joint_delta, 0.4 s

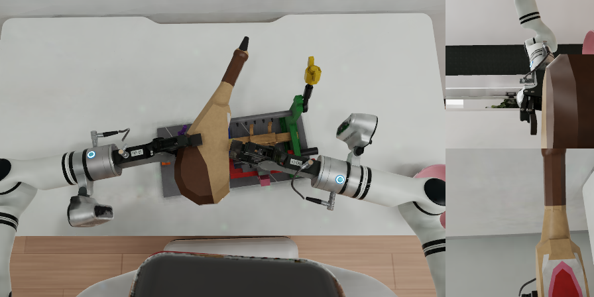R joints -4 111 -100 -78 119 74 -17, 269 -17 278, 27 96 0, 0 0 -100, 57. L joints -8 -106 93 59 -123 -88 -158, 282 61 277, 18 -98 0, 0 0 -100, 50. Camera 145 3 861, 22 1 -98, -2 -100 -2

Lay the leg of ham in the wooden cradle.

R519513475498496462502501 L500500500500500500500457
